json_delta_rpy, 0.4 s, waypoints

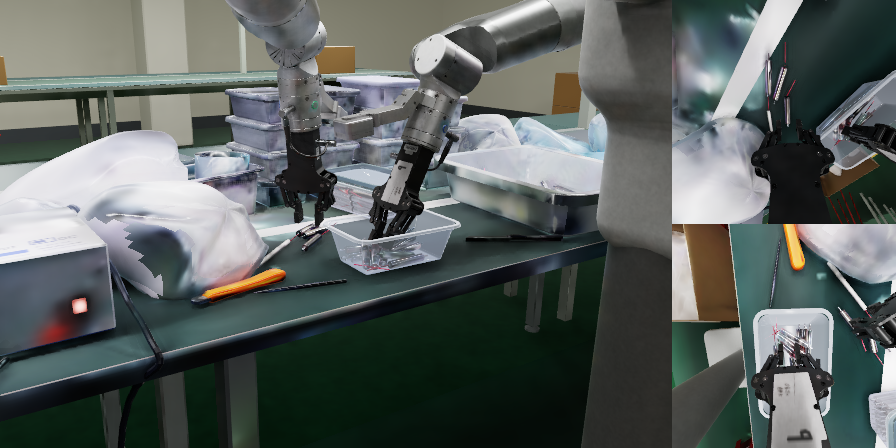R 304 202 44, 1 43 -90, 100 -3 0, 20. L 424 253 56, 9 -12 -99, -80 -60 0, 26. Camera -383 718 315, 81 -52 -28, -54 -84 0

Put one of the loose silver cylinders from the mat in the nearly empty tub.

{"right": {"position": {"x": 5.0, "y": -25.8, "z": 11.0}, "rotation": {"roll": -0.1, "pitch": -0.1, "yaw": -0.5}, "grip": 0.29}, "left": {"position": {"x": 2.2, "y": -2.8, "z": -23.2}, "rotation": {"roll": -0.4, "pitch": 0.2, "yaw": -0.4}, "grip": 0.38}}
